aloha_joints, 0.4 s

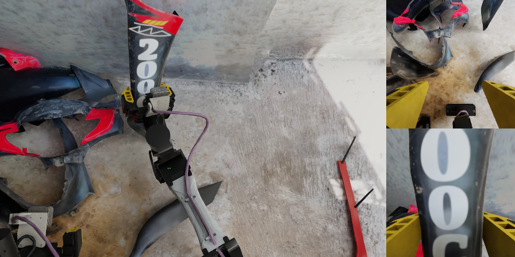R joints 28 139 124 13 11 17, 640 75 285, 95 30 -3, 28 -92 -28, 83. L joints 12 76 97 -84 6 12, 270 273 310, 46 0 -89, -1 -100 0, 94. Camera 342 -23 1026, 24 -5 -97, -1 -100 5
[0.218, 1.329, 1.685, -1.460, 0.106, 0.203, 1.00, 0.484, 2.427, 2.163, 0.232, 0.187, 0.290, 0.88]

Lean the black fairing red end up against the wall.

[0.218, 1.329, 1.685, -1.460, 0.106, 0.203, 1.00, 0.477, 2.489, 2.209, 0.216, 0.178, 0.295, 0.45]
